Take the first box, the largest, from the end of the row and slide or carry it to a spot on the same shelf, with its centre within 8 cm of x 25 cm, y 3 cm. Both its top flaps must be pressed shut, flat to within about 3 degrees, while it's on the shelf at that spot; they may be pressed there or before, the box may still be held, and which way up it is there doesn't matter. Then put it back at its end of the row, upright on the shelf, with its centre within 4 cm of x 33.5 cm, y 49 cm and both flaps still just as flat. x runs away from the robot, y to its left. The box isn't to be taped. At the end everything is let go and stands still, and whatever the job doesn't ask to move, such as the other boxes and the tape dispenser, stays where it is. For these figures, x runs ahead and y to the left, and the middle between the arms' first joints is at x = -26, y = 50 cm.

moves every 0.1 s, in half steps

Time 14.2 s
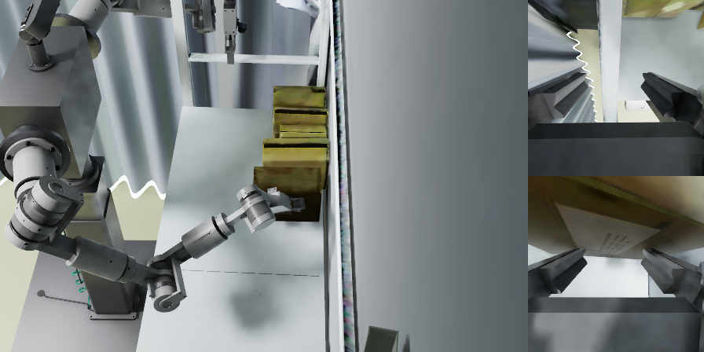C549 R514889559530582549594466498075e431853482 L470849694499600497498497400074e445819735

R500498520
R500500504
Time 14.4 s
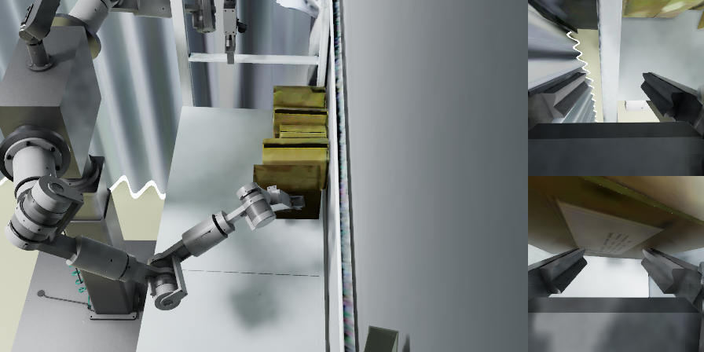C549 R514889560530582549594466498075e431853483 L470849694499600497498497400074e445819735

hold
hold
R500496484
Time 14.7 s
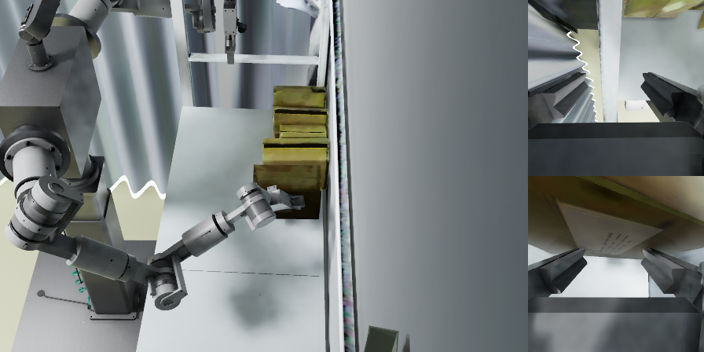C549 R514889560530582549594466498075e431853483 L470849694499600497498497400074e445819735

R498494468
R492484446
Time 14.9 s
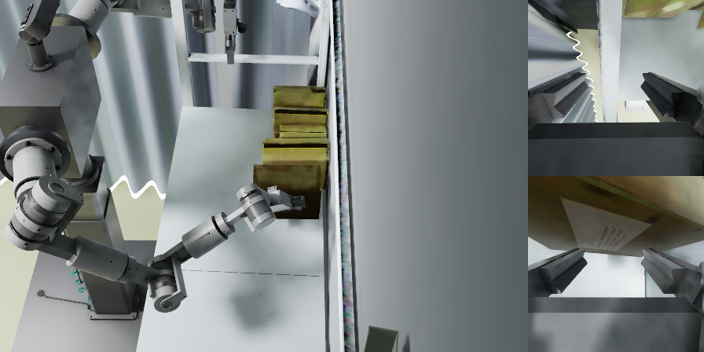C549 R514887557531581549594465499075e432853481 L470849694499600497498497400074e445819735

R486472428
R482466432
